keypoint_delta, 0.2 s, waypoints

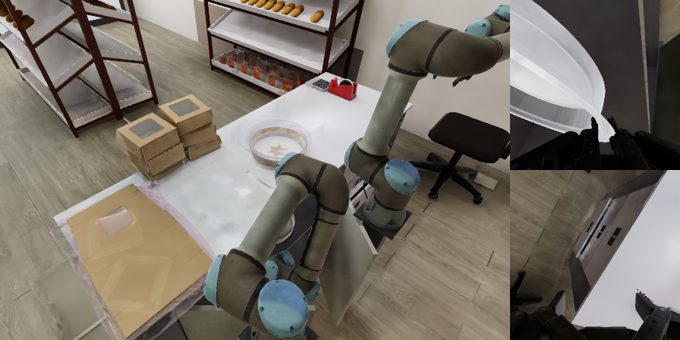R 829 586 1197, -18 95 26, -94 -24 23, 88. L -124 1225 559, -83 54 -14, 36 33 -87, 15. Camera 1275, 0 68 73, 100 0 0

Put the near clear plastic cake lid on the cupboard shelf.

R500500500504501499496499501 L500501500514512467486487534
